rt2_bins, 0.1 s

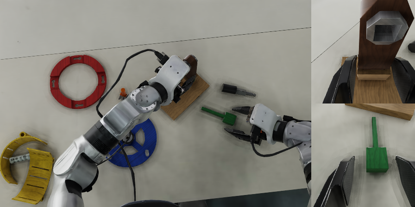R 274 -202 15, 38 78 -50, 90 -44 0, 47. L 388 -96 68, 58 -64 -51, -75 -66 -2, 39. Camera 87 -5 919, 26 -2 -97, -6 -100 0

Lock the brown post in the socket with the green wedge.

0 128 128 128 128 128 128 239 128 128 128 128 128 128 255
